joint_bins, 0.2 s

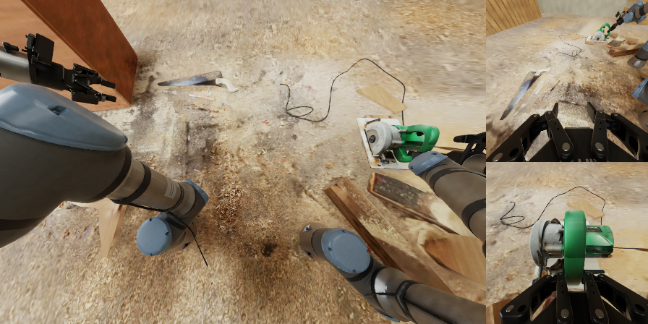R joints -133 -91 -128 -22 115 -38, 361 -672 177, 60 1 -80, 2 -100 -1, 31. L joints -32 -96 -84 -119 55 134, 465 501 356, 28 -65 -71, -92 -39 0, 65. Camera 68 5 765, 35 4 -93, 6 -100 -2

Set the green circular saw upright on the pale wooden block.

128 128 127 129 128 128 1 128 128 128 128 128 128 191
